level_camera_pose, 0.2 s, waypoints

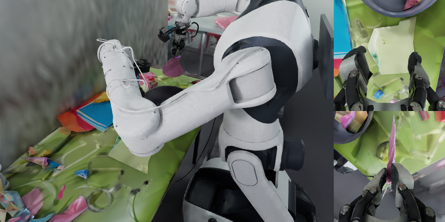R 53 498 1095, -17 97 -15, -42 7 91, 8. L -125 525 711, 17 94 31, 87 0 -50, 66. Camera 729, 0 64 77, 100 0 0
R513624524483597485458507591008 L469631428517594531587500450066

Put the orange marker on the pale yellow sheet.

R514624534482597486463507593000 L471634431522594526576501435058
